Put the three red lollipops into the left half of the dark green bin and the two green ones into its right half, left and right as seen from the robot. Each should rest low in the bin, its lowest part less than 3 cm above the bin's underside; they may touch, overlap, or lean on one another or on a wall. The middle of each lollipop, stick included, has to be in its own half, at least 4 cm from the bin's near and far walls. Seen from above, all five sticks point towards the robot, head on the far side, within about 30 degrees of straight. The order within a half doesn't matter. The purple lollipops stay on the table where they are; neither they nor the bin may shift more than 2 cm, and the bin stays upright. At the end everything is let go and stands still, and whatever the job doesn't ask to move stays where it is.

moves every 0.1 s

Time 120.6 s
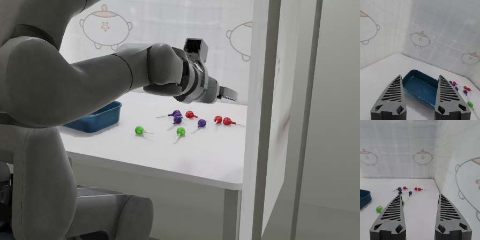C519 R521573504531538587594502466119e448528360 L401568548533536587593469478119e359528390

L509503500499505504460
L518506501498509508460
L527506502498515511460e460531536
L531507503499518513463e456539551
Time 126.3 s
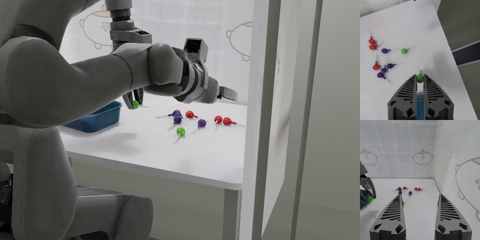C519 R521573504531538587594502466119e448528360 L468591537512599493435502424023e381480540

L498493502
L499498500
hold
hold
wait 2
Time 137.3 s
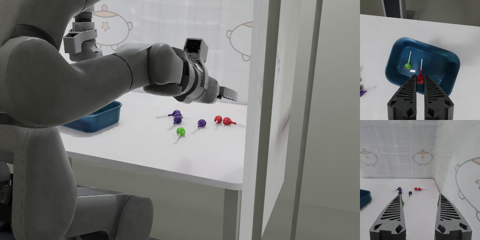C519 R521573504531538587594502466119e448528360 L424598570500600491404503527023e370471538

L477530497499505501490
L485529496498503501490
L491523496
L495517496
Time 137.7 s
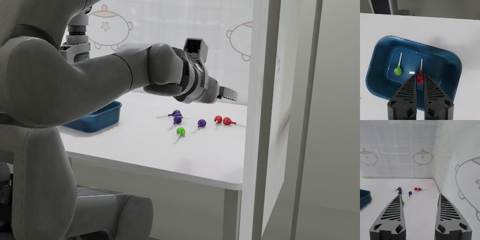C519 R521573504531538587594502466119e448528360 L419606569499599489405503530023e369476539

L498510498500501500514
L498505500500501500510
L498502500500501500507
L497502500
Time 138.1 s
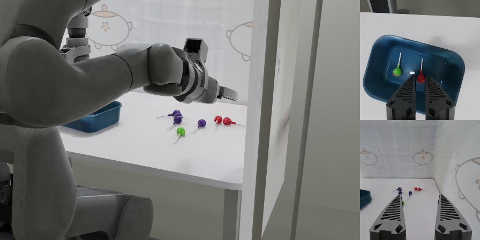C519 R521573504531538587594502466119e448528360 L419608569500599489405503530031e369477539

L497502499
L497502499
L498501499
hold
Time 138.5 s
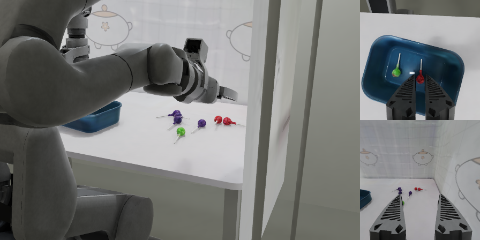C519 R521573504531538587594502466119e448528360 L418609568499599489405503531031e369476539

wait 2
L501483500
L502466501
L514451499500500500508
L524444495500500500508
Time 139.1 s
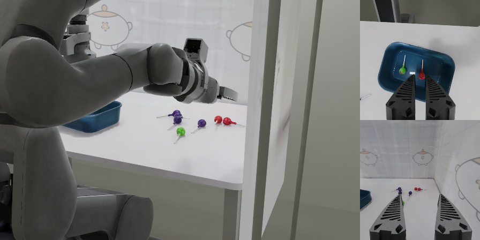C519 R521573504531538587594502466119e448528360 L421595567499599488405503531035e370471538

L544462487500502500505
L557482482
L563495476499502500500
L563498474499503499500e551495495
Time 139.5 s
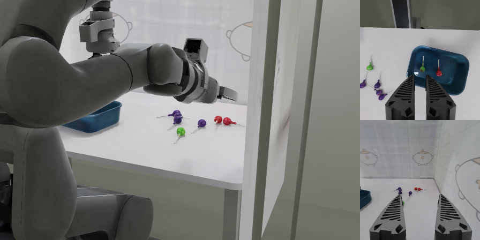C519 R521573504531538587594502466119e448528360 L443588560499599487406504533037e383466537

L563501472e551497492
L564499474500502499500
L564502472500503498500
L562507471500503498500
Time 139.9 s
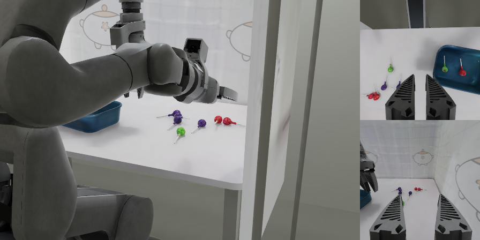C519 R521573504531538587594502466119e448528360 L468588550501599488407506537037e402467534

L562508470501502497500
L562509469501502497500
L556509471501502496500e541511479
L550509473500502497500
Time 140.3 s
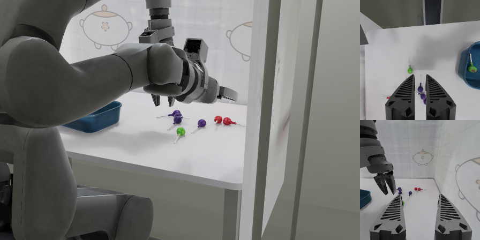C519 R521573504531538587594502466119e448528360 L491591540506599489409510540037e417471528

L538506481501502498500
L528505483500502498500
L514503490
L505501497
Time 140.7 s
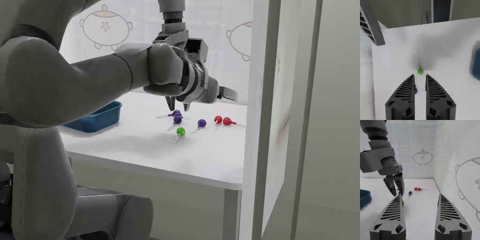C519 R521573504531538587594502466119e448528360 L501593535508599489410512541037e424474524

hold
hold
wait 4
L501514499
L501528499
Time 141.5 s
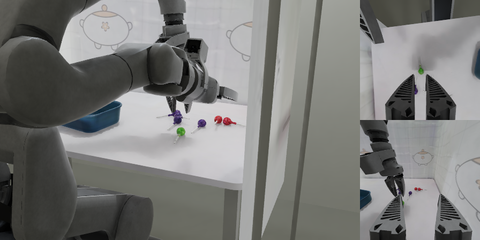C519 R521573504531538587594502466119e448528360 L501596535508599490410512541037e425476523

L500533497
L500531496
L500526496
L500522496
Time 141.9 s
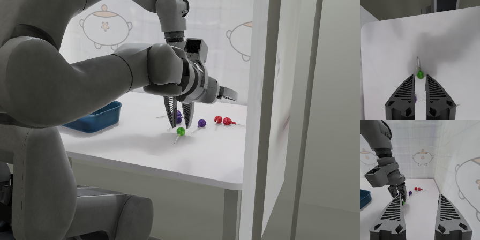C519 R521573504531538587594502466119e448528360 L502607534508599490410512541037e428483522

L500516497
L499511498
L499506499501500500476e497503503
L499503500501500500476
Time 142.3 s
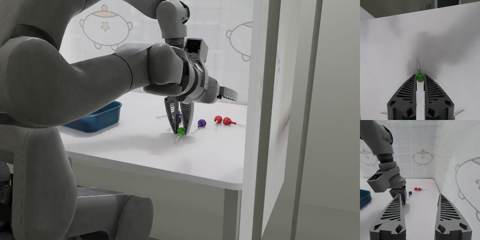C519 R521573504531538587594502466119e448528360 L502611533508599490410512542024e429486522

L499501501500499500489
L499500502500500500492
L499500502500500500492
L499501501500500500492
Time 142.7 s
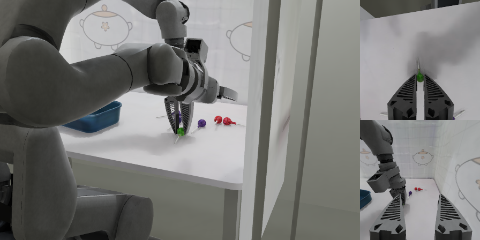C519 R521573504531538587594502466119e448528360 L502611534508599490410512542023e428485522

L499489501
L499476501
L498458502
L495448504
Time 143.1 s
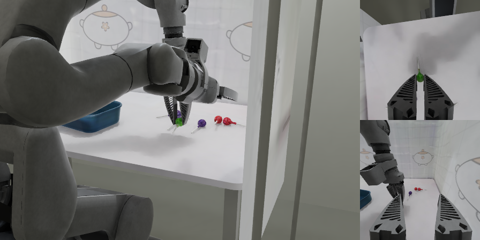C519 R521573504531538587594502466119e448528360 L500600533508599490410511543023e425479524

L493455507
L493468507
L496483504
L500492502
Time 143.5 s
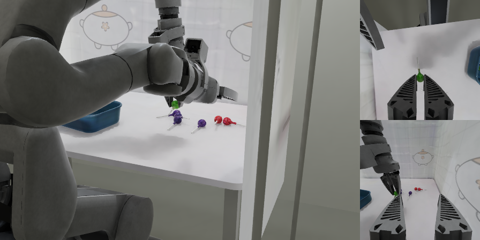C519 R521573504531538587594502466119e448528360 L498590535508599490410511542023e420471526

L501497499
L502498498
L502498499
L502498499
L501498499
hold
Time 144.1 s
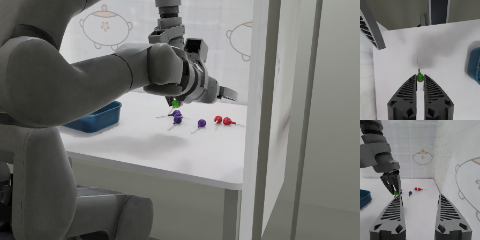C519 R521573504531538587594502466119e448528360 L498589535508599490410512542023e420471526

hold
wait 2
L486499507500501501490
L472498515500502503490
L456497526501503504490
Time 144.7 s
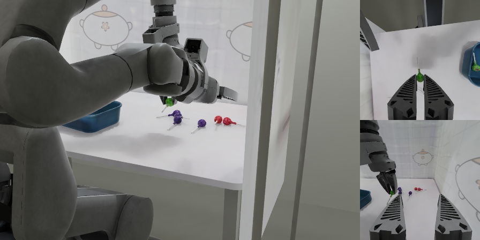C519 R521573504531538587594502466119e448528360 L491589538506599489411510544023e416470528

L448497531502504505490
L443498534502504505490
L442499533501504505490
L441500533501504505490e479492507
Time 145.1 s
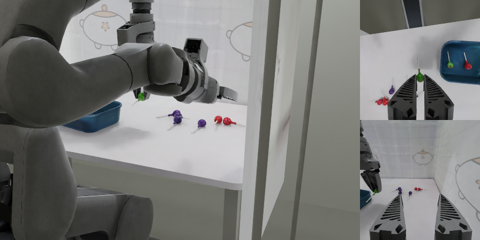C519 R521573504531538587594502466119e448528360 L469588550498600490413503549023e406467532

L442501532501504505490e481493505
L445505530501503504490
L444513529500502504490
L447521525500502503490
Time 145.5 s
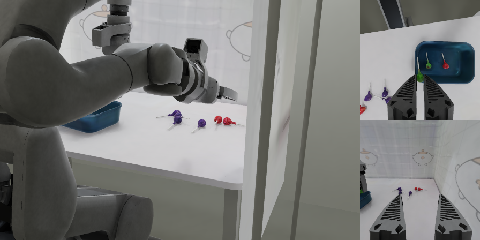C519 R521573504531538587594502466119e448528360 L447591561493599492415498553023e398467535

L451526521
L460529514499501502490
L467530510
L479528506
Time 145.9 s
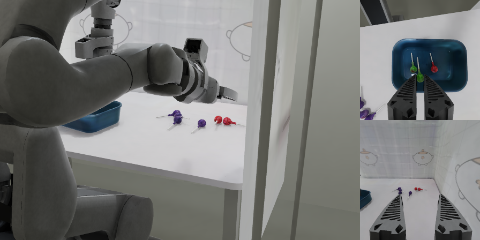C519 R521573504531538587594502466119e448528360 L433602567491599492416497554023e391473538

L485526503
L491520501
L494515500
L496509500500500501514
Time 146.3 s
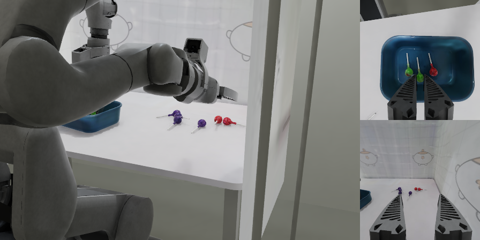C519 R521573504531538587594502466119e448528360 L430608567491599491416497554024e390477539

L497505501500500501510
L498503502501500500507
L498502501
L498501501
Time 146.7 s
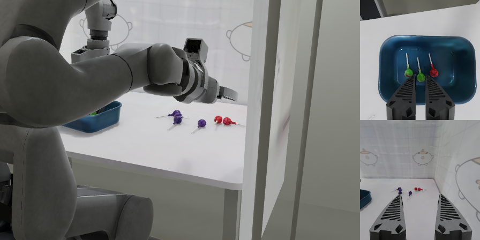C519 R521573504531538587594502466119e448528360 L430609567491599491416497554031e390477539

L498500502
L498500502
hold
hold
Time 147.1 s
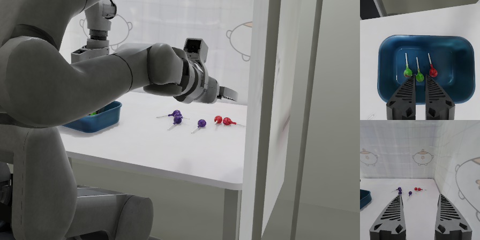C519 R521573504531538587594502466119e448528360 L430609567490599491416497554031e390477539

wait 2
L502484501
L504466501499499500500
L513451499498492499500
L521443500499486499500
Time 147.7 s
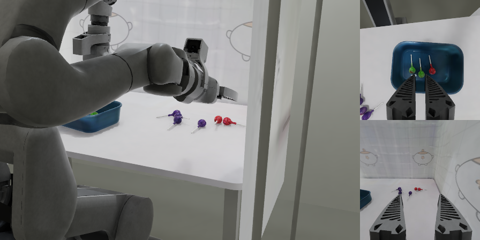C519 R521573504531538587594502466119e448528360 L433595566492599488412498547031e391470538

L533458500500477498500
L541477497500471498500
L542492493499469499500
L542498492499470499500
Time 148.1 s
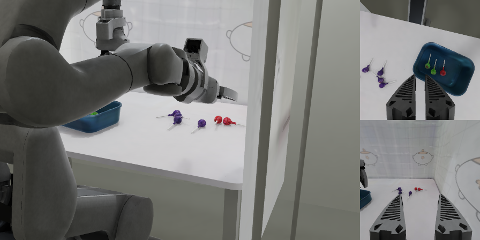C519 R521573504531538587594502466119e448528360 L449587565500599486400501508031e394463535

L541501491499470499500
L541500490498469498500
L543500489497469498500e516494493
L544499489496469498500e519496493
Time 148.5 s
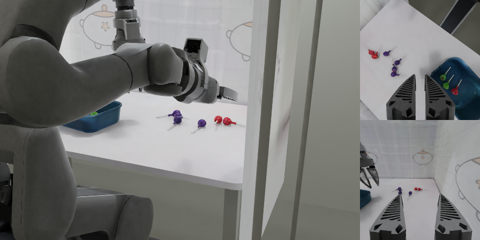C519 R521573504531538587594502466119e448528360 L467587562510598484407504464031e399461533

L544500491496470498500
L545501490495470498500
L548504489495470497500
L551506490495471496500
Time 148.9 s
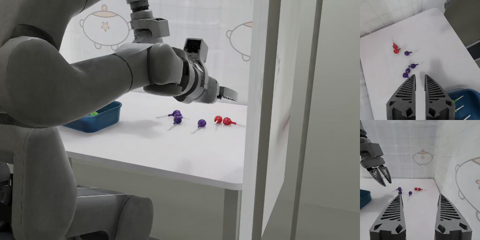C519 R521573504531538587594502466119e448528360 L487586560522596485431505427031e405463531

L554508491495471494500
L557510492495471492500e511522502
L559512492495473490500e509529505
L558516492494473490500
